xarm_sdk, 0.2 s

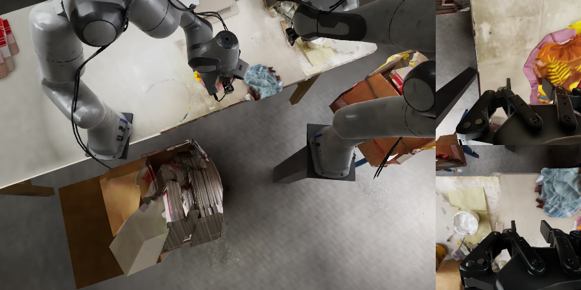R 353 -275 193, -1 0 -100, -44 90 0, 46. L 216 2 29, 0 1 -100, 89 46 0, 56. Camera -304 -10 1147, 22 1 -98, 8 -100 0
right.set_servo_cartesian([353.3, -275.0, 193.3, -179.9, -0.4, -153.7])
right.set_gripper_position(442)
left.set_servo_cartesian([215.8, 1.6, 29.3, 179.9, -0.4, 117.3])
left.set_gripper_position(547)

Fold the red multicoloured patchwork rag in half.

right.set_servo_cartesian([353.4, -274.9, 193.2, -179.9, -0.5, -153.8])
right.set_gripper_position(439)
left.set_servo_cartesian([216.2, 0.4, 29.3, 179.9, -0.3, 117.3])
left.set_gripper_position(849)
